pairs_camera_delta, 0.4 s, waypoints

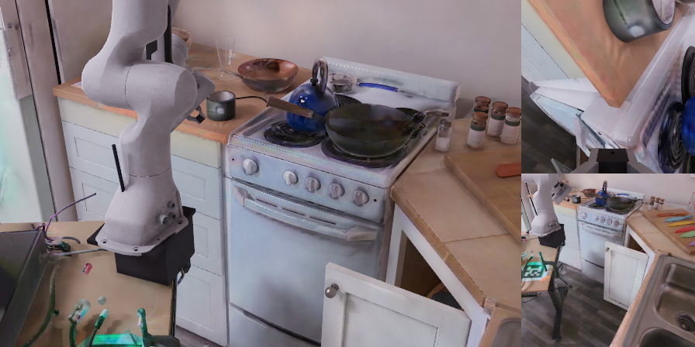R -172 -158 1842, 64 57 51, 72 -68 -15, 0. Camera 856, 0 -87 -50

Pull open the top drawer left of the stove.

position x=+2 y=+74 z=+50 rotation rx=+12.0 ry=-11.8 rz=-25.6
